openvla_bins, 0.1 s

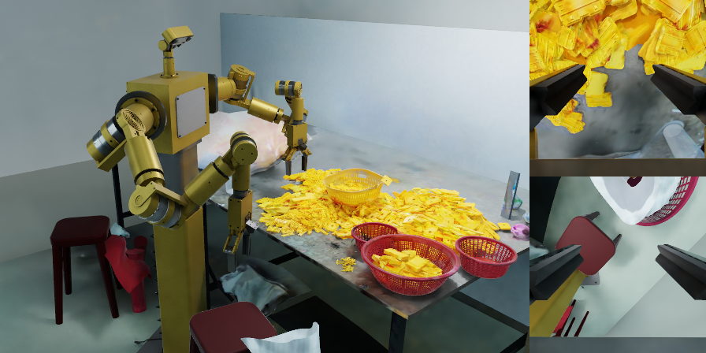R -75 259 1498, -4 93 36, -35 32 -88, 90. L 141 -16 2256, 0 94 34, -77 22 -59, 81. Camera 873, 0 -94 -34

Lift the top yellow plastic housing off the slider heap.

128 128 128 128 128 128 253 126 130 124 128 134 130 225
